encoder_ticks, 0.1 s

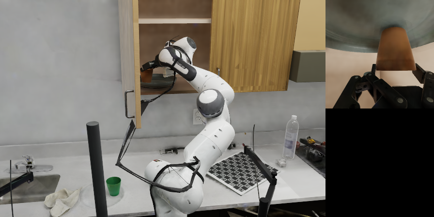R joints 102 -57 -81 -78 -32 132 -29, 759 -162 602, 76 44 -48, -50 87 1, 77. Camera -786 341 907, 88 -35 -32, -36 -93 0
3212,1394,1132,1158,1685,3548,1713,77

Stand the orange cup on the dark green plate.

3202,1376,1137,1133,1680,3570,1693,36
